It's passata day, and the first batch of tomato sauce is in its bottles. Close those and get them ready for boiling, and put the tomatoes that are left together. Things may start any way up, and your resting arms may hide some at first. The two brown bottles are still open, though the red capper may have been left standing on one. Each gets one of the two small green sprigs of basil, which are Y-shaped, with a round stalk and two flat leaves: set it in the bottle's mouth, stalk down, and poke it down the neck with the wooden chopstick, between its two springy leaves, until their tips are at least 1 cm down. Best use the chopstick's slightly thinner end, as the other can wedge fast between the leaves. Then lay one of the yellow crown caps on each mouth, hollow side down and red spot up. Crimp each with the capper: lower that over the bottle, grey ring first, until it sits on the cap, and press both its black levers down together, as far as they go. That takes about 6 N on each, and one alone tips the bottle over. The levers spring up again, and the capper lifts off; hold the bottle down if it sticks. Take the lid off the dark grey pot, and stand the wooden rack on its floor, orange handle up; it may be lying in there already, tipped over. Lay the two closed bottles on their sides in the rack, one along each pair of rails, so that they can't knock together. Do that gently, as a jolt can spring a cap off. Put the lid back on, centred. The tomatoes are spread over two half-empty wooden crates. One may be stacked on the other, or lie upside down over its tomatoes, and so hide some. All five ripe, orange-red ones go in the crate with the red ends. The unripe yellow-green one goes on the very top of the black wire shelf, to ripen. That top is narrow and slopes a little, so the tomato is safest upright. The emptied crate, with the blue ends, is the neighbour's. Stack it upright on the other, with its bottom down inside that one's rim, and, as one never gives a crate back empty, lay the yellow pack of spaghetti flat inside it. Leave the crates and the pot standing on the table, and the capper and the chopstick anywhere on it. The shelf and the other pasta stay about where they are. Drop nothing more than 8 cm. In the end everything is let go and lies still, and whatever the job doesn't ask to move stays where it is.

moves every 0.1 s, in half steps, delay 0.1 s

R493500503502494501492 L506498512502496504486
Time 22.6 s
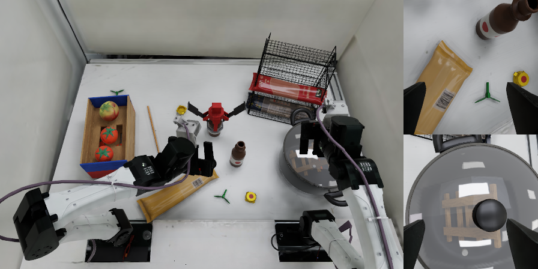C561 R587684349513556582599487494088 L500698336546559566589469465088

R487500508505488503492 L512498525505490506486
R474498513509476509494 L524494553512480514490
R461498521512466511500 L531480581520470517500
R466492525513468509500 L532468573521472512500
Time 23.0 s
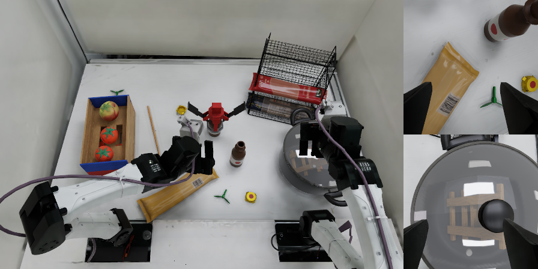C561 R585686349507557582599489499080 L501701340539562568592476469075

R459484530520464509500 L530464579524470512500
R455482532522460510500 L526464584525466513500
R459484530520464509500 L527464577524468512500
R457480531522462510500 L527470580523466516500
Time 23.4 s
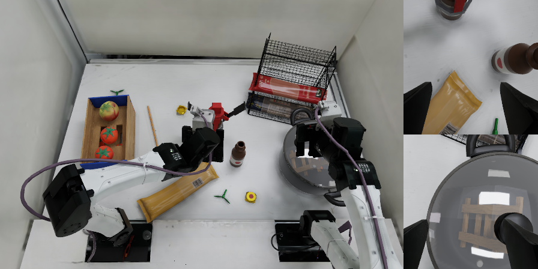C561 R581686350493555583599495512080 L506700349527560575596485477075

R453480533524458512500 L523472579525466517500
R459482530522462510500 L518470571521468515500
R455480530524460512500 L511474576520470517500
R451478532526456511500 L502474582519472515500
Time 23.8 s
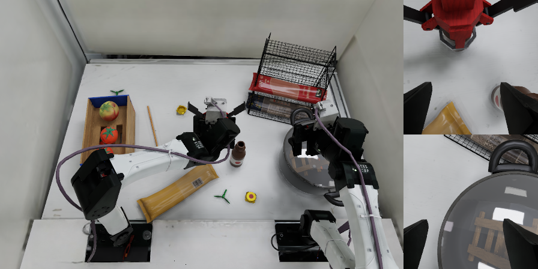C561 R575685352474547584596501529080 L513699362510554583599496491075

R455482530522462510500 L498472577516476511500
R452484530522458510500 L490476566513482509500
R448480532525454513500 L482478558509486509500
R443480533529448515500 L486476541508490506500
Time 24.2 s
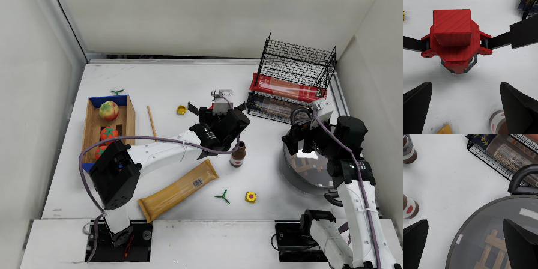C561 R569685355457540581589504545080 L515698371501550586600501499075

R440482534530444516500 L491480528507494505500
R435478530532442517500 L491486516505496506500
R432474528533440519500 L492486511504496505500
R434472525533442519500 L492486511505496503500
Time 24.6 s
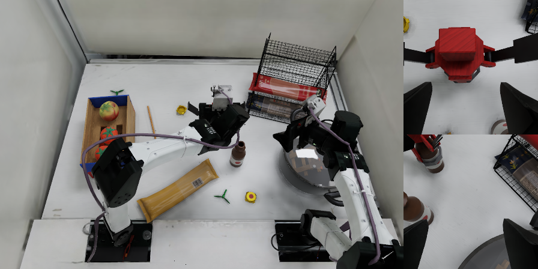C561 R562686359436530571576509564080 L515697374499550587600502500075

R439470521533446516500 L492486511505496503500
R449470513531456512500 L492486511505496503500
R457472509526462511500 L492486511505494503500
R459476506525464510500 L492486511505494503500
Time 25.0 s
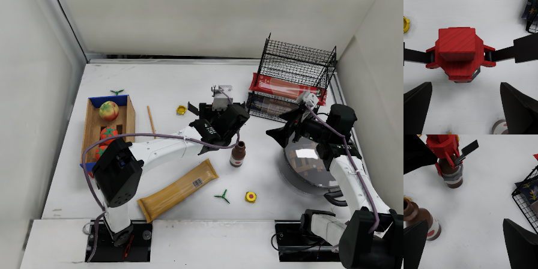C561 R557686362421518559561509579080 L515697374499550587600502500075

R462482505520468509500 L492486511505494503500
R466486503516470509500 L494486513506494502500
R471484499514474508500 L494486513506494502500
R471484499511476508500 L494486513506494502500
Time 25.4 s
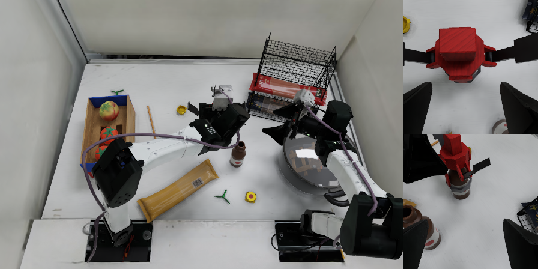C561 R553685364414511549550505586080 L514697374499550587600502500075

R473484501511478508500 L494486513504496501500
R474486502510480507500 L494486513504496501500
R481486499508484506500 L495486511504496501500
R487486498508488503500 L496486509504496501500
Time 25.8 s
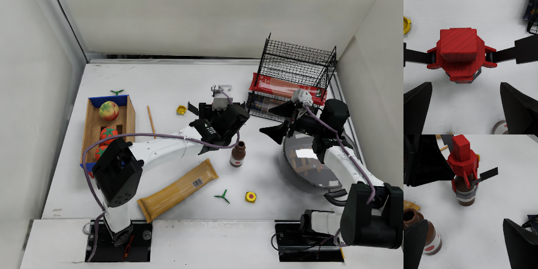C561 R551685364410507543543503590080 L514697374498550587600503500075

R490484498506490502500 L496486509504496501500
R491488496503492502500 L496486509
R491488499503494502500 L496488509
R491490499503494502500 L496488509
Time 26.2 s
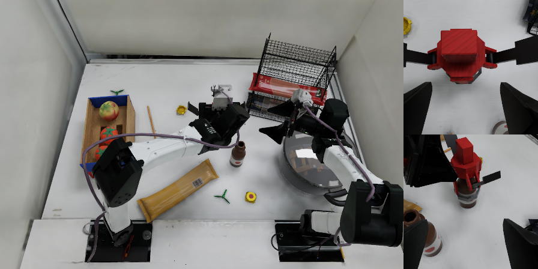C561 R551685364409506541541502591080 L514697374498549587600502501075

R491490499503494502500 L495490507
R491492499502494501500 L495494507
R492494497 L495494507
R492494497 L495494507
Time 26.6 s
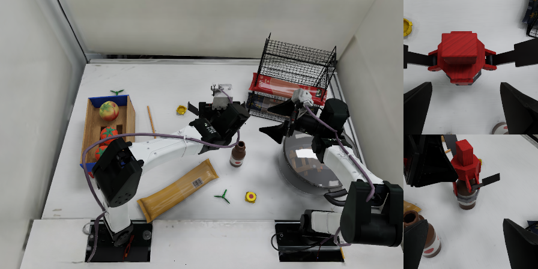C561 R550684364409505541541501591080 L514696375498549587600502501075

R492494497 L495494507
R492494497 L495494507
R492494497 L495494507
R492494497 L497496505
R494494498 L498496503
R497494500
R498494503
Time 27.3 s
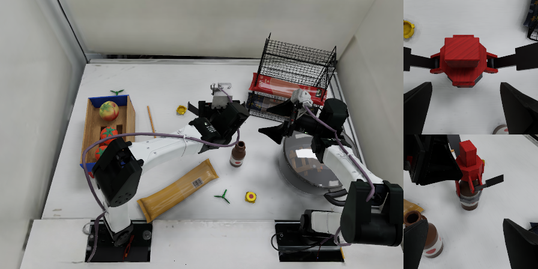C561 R550684363408505539539502592080 L514695375497548588600502502075

R500494503
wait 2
L499500509
L496498519502500501500
L494496530
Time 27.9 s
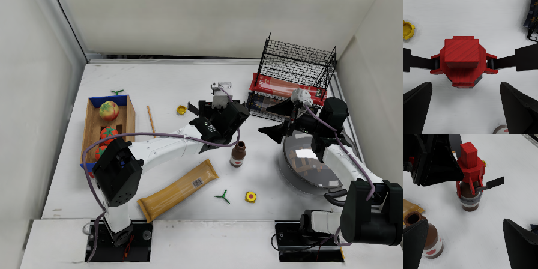C561 R550683364408505538539501592080 L514695376497548588600503502075

L496494534503500500500
L503492531
L510490524505502496500
L513492519503504495500
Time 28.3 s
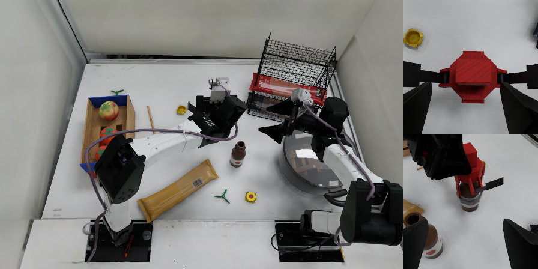C561 R550683364408505538539501592080 L511695381493547588600506505075

L513492519503504495500
L512492521502504494500
L510492517502504494500
L512494514502504494500
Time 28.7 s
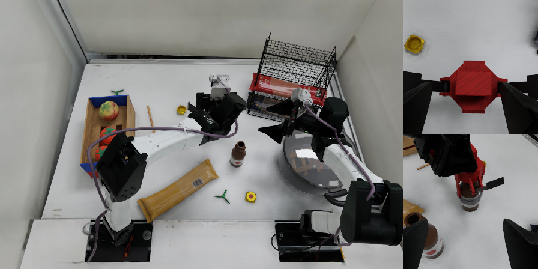C561 R550683364408505538539501592080 L511694384492546589600506505075

L515496510500506493500
L517496507500506493500
L517496507500506493500
L517496504500506493500
